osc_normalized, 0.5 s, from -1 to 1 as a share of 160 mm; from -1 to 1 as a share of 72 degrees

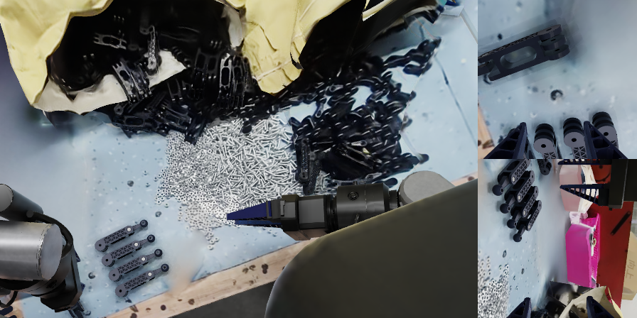R 298 -6 130, 28 91 -31, 9 29 95, 40. L 322 265 62, 0 0 -100, 100 -9 0, 41. Camera 126 56 998, 29 -11 -95, -36 -93 0

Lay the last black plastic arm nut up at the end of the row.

[0.000, 0.000, 0.000, 0.000, 0.000, 0.000, 0.22, -0.130, 0.181, 0.004, 0.002, 0.000, -0.357, 0.20]
